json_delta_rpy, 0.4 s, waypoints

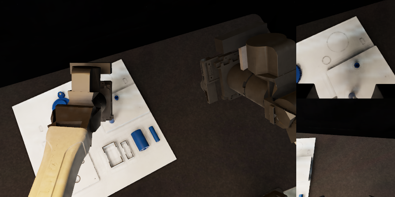R 333 -248 220, 74 0 -67, 0 -100 1, 73. L 421 34 90, 50 -24 -83, -41 -91 2, 26. Camera 162 16 756, 34 -16 -93, -40 -92 1

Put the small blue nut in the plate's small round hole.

{"right": {"position": {"x": 0.0, "y": -0.1, "z": 0.0}, "rotation": {"roll": 0.0, "pitch": 0.1, "yaw": 0.0}}, "left": {"position": {"x": 24.4, "y": -26.8, "z": -1.6}, "rotation": {"roll": 1.6, "pitch": 1.1, "yaw": -4.3}}}
